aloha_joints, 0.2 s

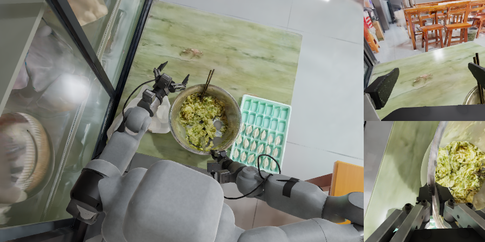R joints 18 35 -106 126 2 -28 -2, 294 -52 112, 34 49 -80, 73 41 55, 10. L joints 77 -77 -29 -114 -11 21 4, 539 208 238, 95 -14 -28, -15 -99 -1, 100. Camera 45 3 1438, 24 8 -97, 39 -92 2
[1.350, -1.350, -0.507, -1.984, -0.186, 0.361, 0.073, 1.00, 0.323, 0.613, -1.843, 2.202, 0.041, -0.485, -0.030, 0.10]

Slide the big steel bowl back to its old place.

[1.350, -1.350, -0.507, -1.984, -0.186, 0.361, 0.073, 1.00, 0.313, 0.587, -1.859, 2.227, 0.023, -0.505, -0.006, 0.00]
